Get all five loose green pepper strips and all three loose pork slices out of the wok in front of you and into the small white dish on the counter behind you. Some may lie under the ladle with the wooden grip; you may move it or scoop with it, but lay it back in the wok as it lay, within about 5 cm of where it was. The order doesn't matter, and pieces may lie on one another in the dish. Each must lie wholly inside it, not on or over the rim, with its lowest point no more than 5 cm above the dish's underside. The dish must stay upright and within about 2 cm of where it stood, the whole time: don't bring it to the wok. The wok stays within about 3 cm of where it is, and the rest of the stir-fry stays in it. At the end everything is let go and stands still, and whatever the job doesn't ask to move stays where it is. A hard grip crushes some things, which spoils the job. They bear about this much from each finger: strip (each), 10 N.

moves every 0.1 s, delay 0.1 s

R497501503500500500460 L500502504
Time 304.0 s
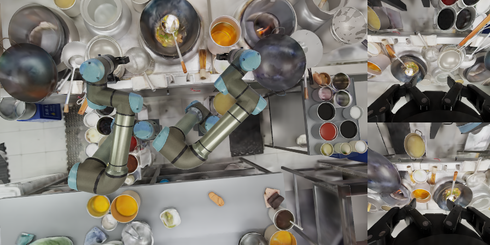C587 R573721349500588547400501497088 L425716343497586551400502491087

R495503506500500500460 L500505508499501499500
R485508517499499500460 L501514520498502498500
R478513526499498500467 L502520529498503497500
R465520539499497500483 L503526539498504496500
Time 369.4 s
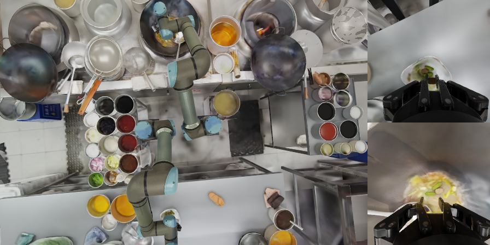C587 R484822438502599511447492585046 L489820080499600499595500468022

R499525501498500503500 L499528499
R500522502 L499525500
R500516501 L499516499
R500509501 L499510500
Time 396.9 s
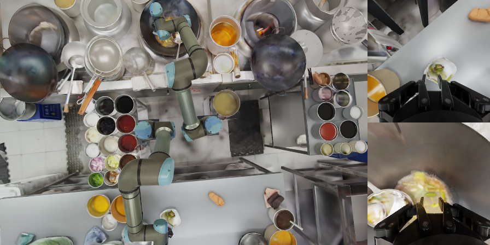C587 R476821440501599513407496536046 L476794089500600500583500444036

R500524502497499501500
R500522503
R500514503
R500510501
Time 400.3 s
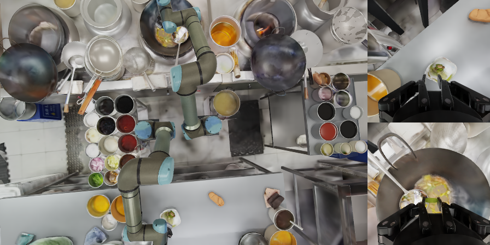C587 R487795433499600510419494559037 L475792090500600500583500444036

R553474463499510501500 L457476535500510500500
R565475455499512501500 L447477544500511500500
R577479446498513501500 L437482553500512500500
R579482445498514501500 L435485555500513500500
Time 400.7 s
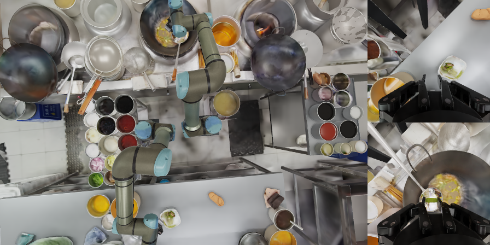C587 R507787419500600508427494568036 L459784103500600500575500434036

R582487442499514501500 L434490557500514500500
R582489442499514501500 L434492557500514500500
R581492440499514501500 L435495559500513500500
R580493441498514501500 L434496559500513500500
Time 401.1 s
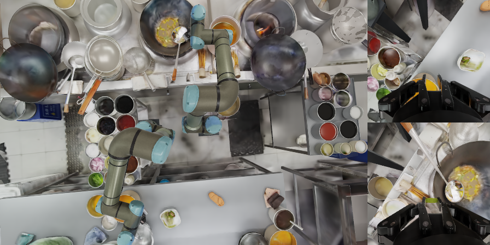C587 R540781395500600506442495582036 L432780127499600500561500421036

R580495439498514501500 L436498560500514500500
R580496439498514501500 L436499561500514499500
R579498437499514501500 L438500562500515499500
R579498437499515501500 L438500563500515499500
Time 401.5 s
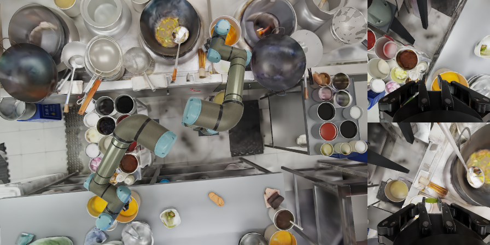C587 R566780375500600504456496590036 L412779146500600500548500412036

R578499436499515501500 L441501564501515500500
R577499435498515501500 L442501566501515500500
R575500433498516501500 L444501569500516500500
R574500432498516500500 L446501570500517500500
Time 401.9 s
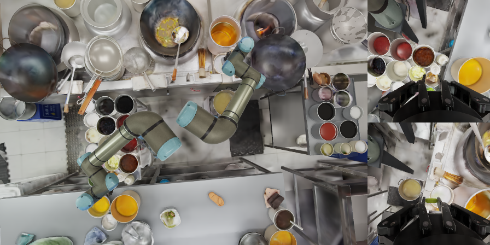C587 R598779348500600502477498597036 L387779174500600500527500404036

R572500429499517500500 L450501572500517500500
R570500427499517500500 L453501573500517500500
R566500423499519501500 L457501577500518500500
R563500422499520500500 L461501579500519500500
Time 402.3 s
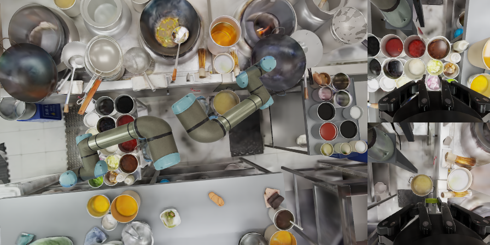C587 R624779321500600501499499600036 L370779201499600500505500400036

R557500417499521500500 L468501581500520499500
R552501415499521500500 L472501583500520499500
R544501409500523501500 L480501585500521499500
R537501407500523500500 L485501586500521500500
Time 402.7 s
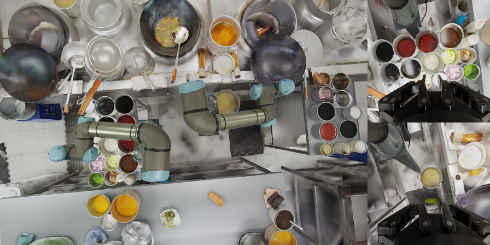C587 R643779290500600500526500597036 L359779231500600500480500402036

R526501403500525500500 L494501588500521500500
R518501402500525500500 L500501588500520500500
R505501400500526501500 L509501587500520500491
R497501400500525501500 L516501586500520500491
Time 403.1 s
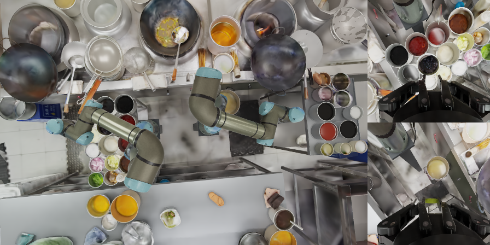C587 R650779254500600500555500583036 L359779264500600500455500411036

R484500401500524500500 L525501584500520500491
R476500403500524500500 L531501582500519500500
R464500407500522500500 L539501578500518500500
R457501410501521500500 L544501576500518500500
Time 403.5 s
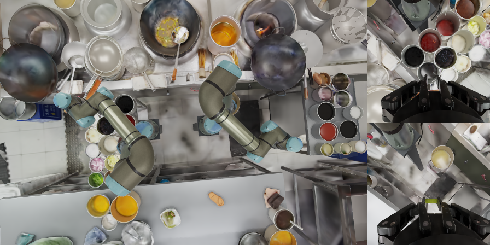C587 R643779222500600500576500565036 L368779290500600501436500423027

R448501414500519500500 L549501573501517500500
R443501417500519500500 L552501571501516500500
R438501421500518500500 L556501568501515500500
R434501423501517500500 L559501567501515500500
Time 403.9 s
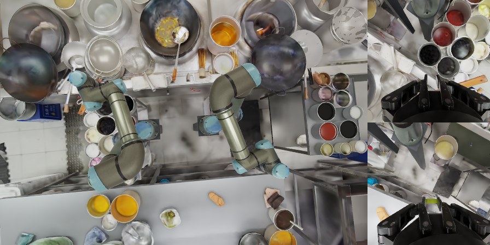C587 R621779187500600500591500542036 L389779320500600502420501440027

R430501427501515500500 L561502564501514501500
R428500429500514500500 L562502563501514501500
R426501432500514500500 L564502560501514501500
R425501433500514500500 L565501559501513500500
